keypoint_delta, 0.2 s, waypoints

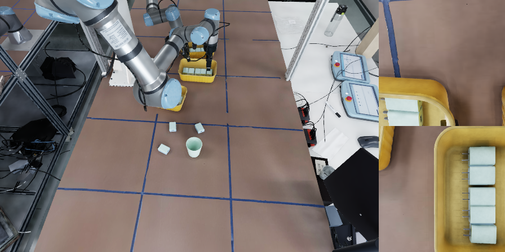R 106 892 1063, 0 100 0, 11 0 99, 78. L -13 960 1206, 30 94 -13, 11 11 99, 10. Camera 1017, -1 82 57, 100 1 0

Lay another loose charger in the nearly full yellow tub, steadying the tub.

R495482476501500501501499501 L500500500499498490501501509
